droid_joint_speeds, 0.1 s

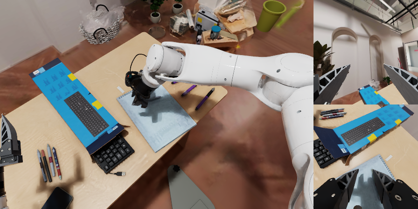R joints -19 -38 5 -80 45 41 35, 537 -204 106, 32 34 -88, 82 -57 8, 39. L joints 86 -74 -94 -109 -23 4 -23, 545 174 367, 85 -41 32, -42 -90 -4, 83. Camera 155 2 763, 40 -34 -85, -64 -77 0

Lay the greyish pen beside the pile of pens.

[0.18, -0.63, -0.51, 1.71, -0.54, -1.40, 1.33, 0.53, 0.00, 0.00, 0.00, 0.00, 0.00, 0.00, 0.00, 0.00]
